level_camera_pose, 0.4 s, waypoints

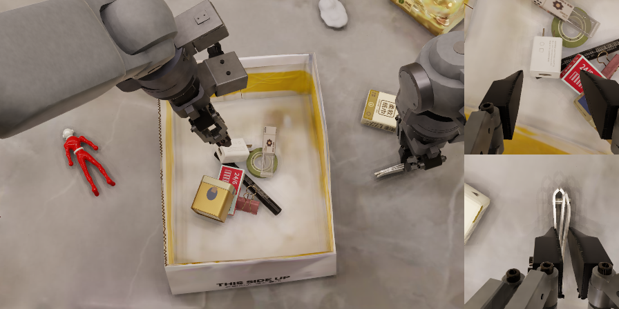R 266 1038 424, 2 100 2, 31 1 -95, 11. L -17 956 445, 33 94 2, 42 -13 -90, 47. Camera 1055, 0 92 39, 100 0 0
R566759356502600502531501405011 L496739361533594502542487410047

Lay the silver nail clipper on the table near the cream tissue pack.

R566760356503600502531501405004 L497747361530595501535490407047
